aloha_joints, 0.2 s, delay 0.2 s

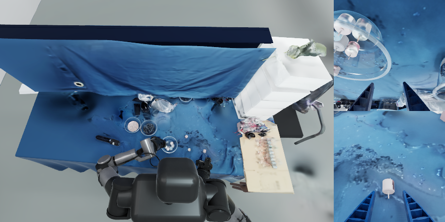R joints 29 -39 41 -115 71 53 14, 236 -287 60, 83 -25 -50, -29 -96 0, 39. L joints -32 40 -54 -118 -156 -69 42, 361 50 95, 40 -29 -87, 42 90 -11, 39. Camera 72 7 1363, 38 1 -92, 1 -100 0
[-0.561, 0.703, -0.943, -2.056, -2.719, -1.199, 0.733, 0.39, 0.503, -0.684, 0.707, -2.014, 1.235, 0.927, 0.246, 0.39]

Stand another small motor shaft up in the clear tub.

[-0.277, 0.889, -0.605, -2.161, -2.604, -1.150, 1.060, 0.40, 0.503, -0.684, 0.707, -2.014, 1.235, 0.927, 0.246, 0.40]
